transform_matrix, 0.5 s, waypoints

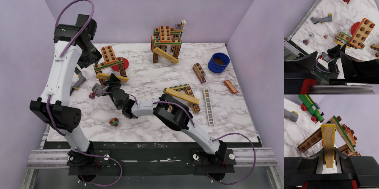R 404 219 113, 85 52 7, 26 -52 81, 31. L 349 292 275, 36 37 -86, 72 -69 1, 82. Camera -107 49 848, 48 -1 -88, -1 -100 0
right matrix: -0.457 0.256 0.852 0.404 0.675 -0.523 0.520 0.219 0.578 0.813 0.066 0.113; gripper: 0.031
left matrix: 0.586 0.724 0.363 0.349 0.625 -0.690 0.366 0.292 0.516 0.012 -0.857 0.275; gripper: 0.082

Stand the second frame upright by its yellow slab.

right matrix: -0.449 0.167 0.877 0.419 0.676 -0.578 0.457 0.212 0.583 0.799 0.146 0.120; gripper: 0.000
